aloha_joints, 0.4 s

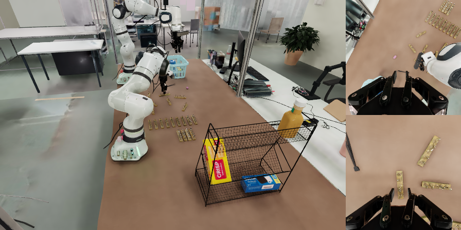R joints 55 55 19 -70 -20 123 68, 287 168 44, 0 -1 -100, 16 -99 1, 46. L joints -15 -14 -15 -120 -7 113 34, 441 259 386, 6 -9 -99, -87 -50 -1, 34. Camera 41 -1402 865, 17 81 -57, 98 -21 0
[-0.259, -0.248, -0.254, -2.099, -0.117, 1.965, 0.592, 0.38, 0.954, 0.966, 0.329, -1.226, -0.351, 2.144, 1.181, 0.51]

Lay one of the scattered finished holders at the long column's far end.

[-0.259, -0.248, -0.254, -2.099, -0.117, 1.965, 0.592, 0.38, 0.958, 1.056, 0.323, -1.145, -0.365, 2.163, 1.135, 0.52]
